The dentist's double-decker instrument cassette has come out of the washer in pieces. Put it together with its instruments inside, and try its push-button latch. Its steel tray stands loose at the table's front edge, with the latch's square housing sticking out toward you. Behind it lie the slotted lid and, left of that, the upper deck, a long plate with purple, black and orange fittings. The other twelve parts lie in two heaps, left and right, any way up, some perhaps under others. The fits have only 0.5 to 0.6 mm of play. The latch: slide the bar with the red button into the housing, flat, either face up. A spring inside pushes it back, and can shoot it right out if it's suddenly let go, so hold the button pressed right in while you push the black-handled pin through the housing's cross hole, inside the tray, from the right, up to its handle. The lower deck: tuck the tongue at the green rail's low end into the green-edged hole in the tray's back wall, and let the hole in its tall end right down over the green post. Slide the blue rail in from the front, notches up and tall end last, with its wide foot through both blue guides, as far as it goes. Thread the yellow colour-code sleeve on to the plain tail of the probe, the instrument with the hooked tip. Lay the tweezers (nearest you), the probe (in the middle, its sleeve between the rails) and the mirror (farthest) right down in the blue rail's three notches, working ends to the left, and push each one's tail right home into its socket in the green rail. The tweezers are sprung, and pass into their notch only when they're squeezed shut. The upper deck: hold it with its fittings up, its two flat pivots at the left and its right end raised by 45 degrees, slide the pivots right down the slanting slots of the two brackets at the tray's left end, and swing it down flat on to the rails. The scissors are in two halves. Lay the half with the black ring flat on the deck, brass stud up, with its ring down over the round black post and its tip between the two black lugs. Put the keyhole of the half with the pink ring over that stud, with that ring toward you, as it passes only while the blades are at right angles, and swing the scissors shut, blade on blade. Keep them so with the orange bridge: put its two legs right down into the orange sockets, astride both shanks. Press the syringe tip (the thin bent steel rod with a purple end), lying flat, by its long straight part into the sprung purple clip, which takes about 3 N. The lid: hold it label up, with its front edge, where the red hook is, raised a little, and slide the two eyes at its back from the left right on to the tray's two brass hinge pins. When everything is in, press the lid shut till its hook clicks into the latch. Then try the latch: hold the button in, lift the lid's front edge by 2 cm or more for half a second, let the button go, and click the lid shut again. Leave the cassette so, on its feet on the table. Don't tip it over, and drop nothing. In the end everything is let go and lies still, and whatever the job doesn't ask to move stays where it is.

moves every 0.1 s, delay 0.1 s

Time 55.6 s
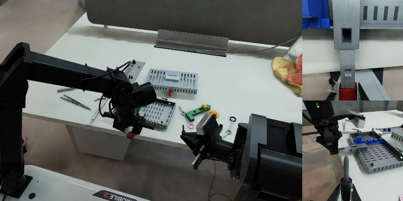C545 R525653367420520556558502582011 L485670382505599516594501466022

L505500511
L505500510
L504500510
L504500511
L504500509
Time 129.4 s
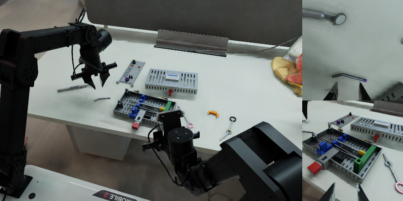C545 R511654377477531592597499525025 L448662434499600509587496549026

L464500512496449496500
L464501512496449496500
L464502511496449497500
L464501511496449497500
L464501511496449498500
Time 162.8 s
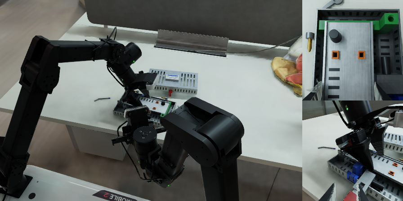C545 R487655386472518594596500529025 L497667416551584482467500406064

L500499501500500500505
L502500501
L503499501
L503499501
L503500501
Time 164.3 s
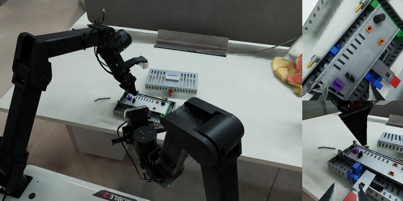C545 R487655386472518594596500529025 L484657421541590488541470414050

L480501506483449513487
L480502506484449513490
L480502506486448512489
L480502505487448512494
L480502506488447512487
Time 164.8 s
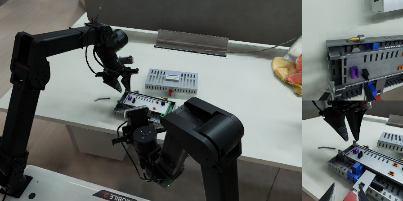C545 R487655386472518594596500529025 L477659424530595493593469478033

L479502506489447512489
L479502506490446512489
L479503506491446511494
L479504506493446511495
L479505506494446511500
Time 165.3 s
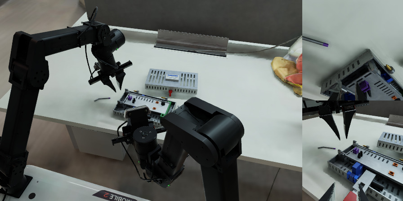C545 R487655386472518594596500529025 L469660426518598496581487557016

L478506505495445511500
L478506505495445510500
L477507505497445510500
L477507504498445510500
L484505502499464508500
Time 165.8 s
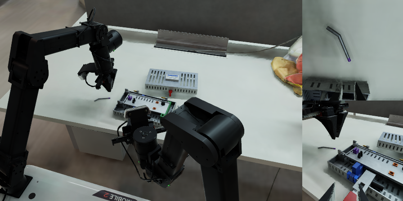C545 R487655386472518594596500529025 L461662429506600500513499599015

L490503500499483505500
L494502499499495503500
L495500499
L495500499
L496500499
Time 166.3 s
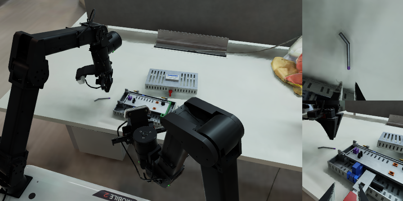C545 R487655386472518594596500529025 L459663430502600500490500600015

L497501500
L498501500
hold
hold
hold
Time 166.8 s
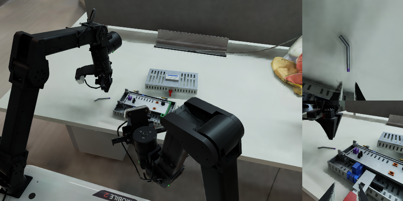C545 R487655386472518594596500529025 L458663430500600500490500600015

hold
L500509499
L500515499
L500517499
L501512501
L501510501
L501509501
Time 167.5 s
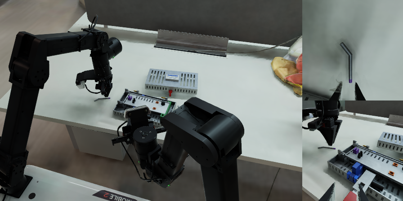C545 R487655386472518594596500529025 L457669429500600499490501599015

L501510501
L501509501
L500507501
L500506500
L500507500
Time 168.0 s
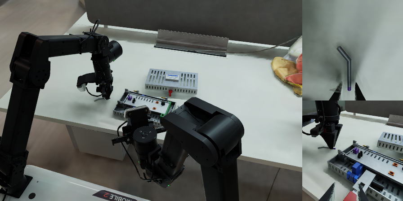C545 R487655386472518594596500529025 L457672429500600499490501599015

L501506500
L501504500
hold
hold
hold
L501502500500500499485
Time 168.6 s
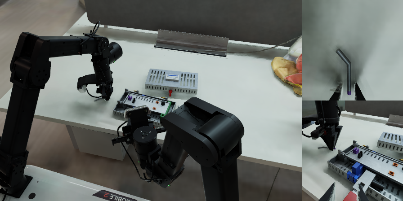C545 R487655386472518594596500529025 L457674429500600499490501599015

L501502500500500499485
L500502498
L500501498
L500501498
L500501498
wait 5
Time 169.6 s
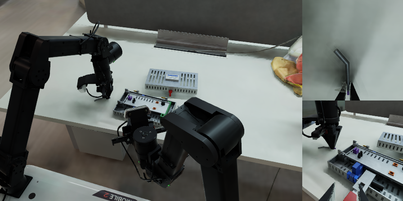C545 R487655386472518594596500529025 L457674430500600501490499599004

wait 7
L500493499
L500485499
L505471497500508500497
L510460497502515500497
L515467494503532500497
L516478491503544500497
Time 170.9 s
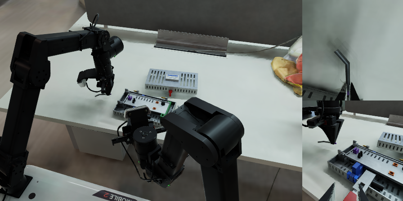C545 R487655386472518594596500529025 L460666428501600498502502600004

L516486492503551500497
L516486494503553500497
L517486494503554500497
L517488493503554500497
L516489493503554500497
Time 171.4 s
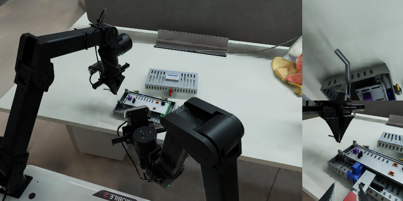C545 R487655386472518594596500529025 L468661423501600498571501570004

L516489494503554499497
L516490494503553499497
L517490494503553500497
L519494493504549500497
L521498491504545499497
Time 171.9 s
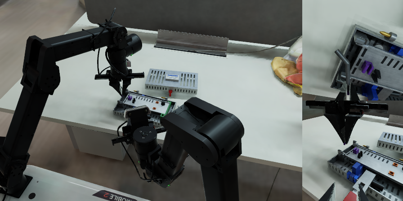C545 R487655386472518594596500529025 L475659418501600497600499497004

L514504496503528499497
L507510503503513499497
L502506505503503499497
L502499506503501499497
L502494506504500499497
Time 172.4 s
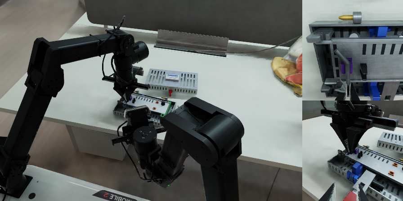C545 R487655386472518594596500529025 L479664415501600496594498466004

L502494505504500499497
L502494505503500499497
L502493506503500499497
L501493505503500499497
L500497502
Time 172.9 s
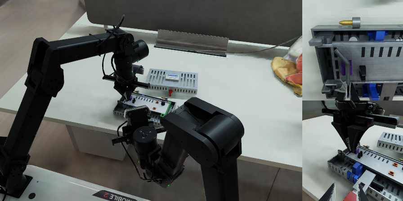C545 R487655386472518594596500529025 L480663416501600498594498466004

L500498501
hold
hold
hold
L500501500
L500504501
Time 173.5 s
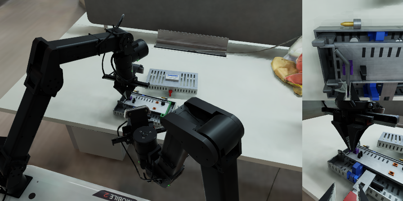C545 R487655386472518594596500529025 L480662417502600499594498466004

L500505501
L500506501
L500506500
L500507500
L500506501
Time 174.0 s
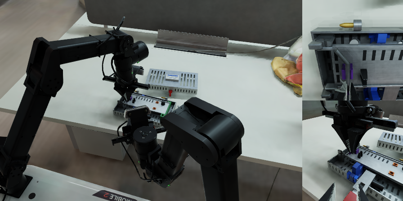C545 R487655386472518594596500529025 L480664417502600500594498466004

L500508501
L500507500
L500505500
L500503500
L500503500
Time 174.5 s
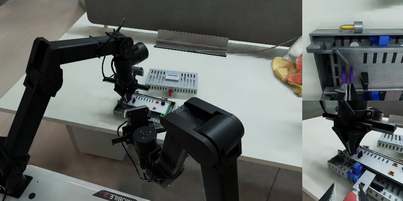C545 R487655386472518594596500529025 L480666417502600500594498466004

L500503500
L500503500
L500502500
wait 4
L500501499499500500514
L500501499499500500510
L499501499500500500506
hold
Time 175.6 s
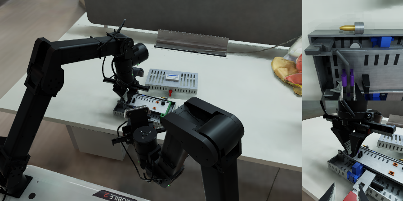C545 R487655386472518594596500529025 L479667417501600499594498466014

hold
L501498500
R525504501487505497500 L500487500
R550507501473509493500 L500478500
R566512500463514492496 L495470495505503490500
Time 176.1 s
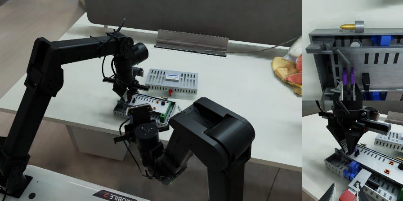C545 R492653387475525594597500526025 L480665417502600499594498466013

R566522496457514493500 L490468488510507481500
R566524492455516498495 L488473485520512470500
R566522490454518501500 L489481487527515464500
R565519488455520505495 L490486487533518463500
R563517487456522508500 L493483489537520464500
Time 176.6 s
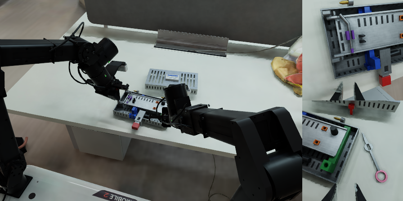C545 R524657389499577564600504497020 L471655408538591519583476450013

R560516486457524512500 L492481489541520468500
R558513486458525514500 L491478488544519471500
R555511485460526516500 L489478486547517475500
R553509484461528517500 L488476485549516477500
R550506485463529518500 L495479492533510486500
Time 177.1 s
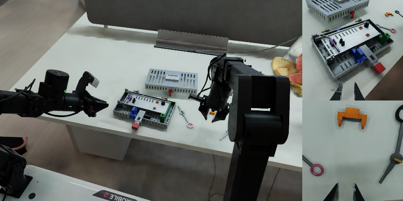C545 R554662389496600509588508453017 L463651399579544544554487417013

R548504485464530519500 L501481499518505493500
R525501485476519513500 L503488502507502497500
R503499484487508507500 L502496500502501499500
R490495492495500503500 L501498500
R493497496498500502500
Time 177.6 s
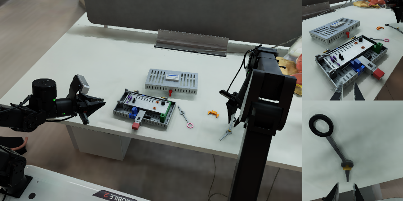C545 R570664387477595479568500427017 L462647398585527546548500412013

R497497495
R498498495
R499498496
R499498498
hold
